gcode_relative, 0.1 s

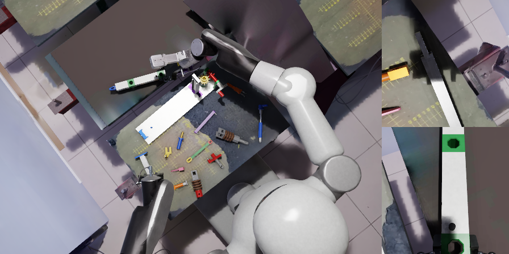R 644 -43 49, 28 62 -74, 91 -40 1, 28. L 356 234 117, 17 5 -98, 55 82 13, 33. Camera 329 67 1302, 6 -5 -100, -63 -77 0

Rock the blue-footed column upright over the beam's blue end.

T1 G91 G1 X-0.4 Y0.1 Z0.2 A0.0 B0.0 C0.0 S0.0
T2 G91 G1 X4.7 Y1.0 Z4.0 A-1.6 B-0.8 C3.1 S34.1
